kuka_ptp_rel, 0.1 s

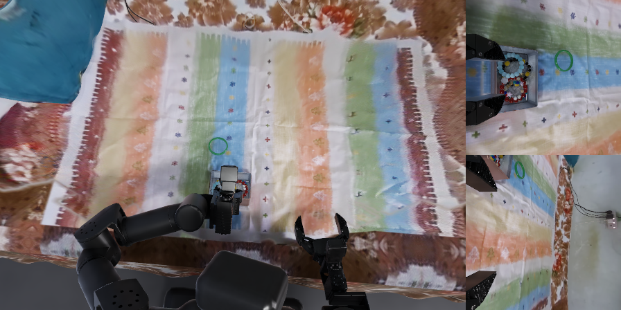R joints 45 -11 -6 -148 -10 25 3, 372 -227 198, 94 14 -30, 16 -99 3, 82. L joints -46 37 -66 -122 112 20 90, 420 56 149, 52 0 -85, 2 -100 0, 20. Camera 54 33 1357, 38 1 -92, 8 -100 2

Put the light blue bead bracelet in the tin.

R: GRIP(82.4)
L: PTP_REL {A1 -1.16, A2 0.66, A3 -1.71, A4 -0.93, A5 0.32, A6 -1.51, A7 0.00}
L: GRIP(22.1)
